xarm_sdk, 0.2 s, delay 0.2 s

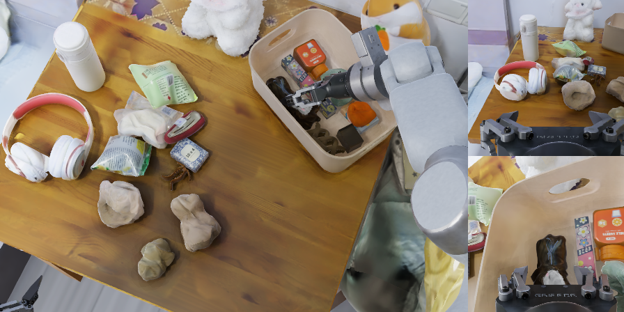R 700 -109 47, 21 59 -78, 59 -71 -38, 68. L 302 347 188, 79 -20 -58, -24 -97 0, 102. Camera 148 -17 1156, 35 2 -94, 5 -100 0
right.set_servo_cartesian([699.6, -109.5, 47.2, -153.8, -29.7, 26.0])
right.set_gripper_position(568)
left.set_servo_cartesian([301.6, 346.9, 188.2, 180.0, -54.8, -13.8])
left.set_gripper_position(850)

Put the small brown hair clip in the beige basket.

right.set_servo_cartesian([672.7, -154.0, 121.7, -153.4, -24.0, 18.6])
right.set_gripper_position(580)
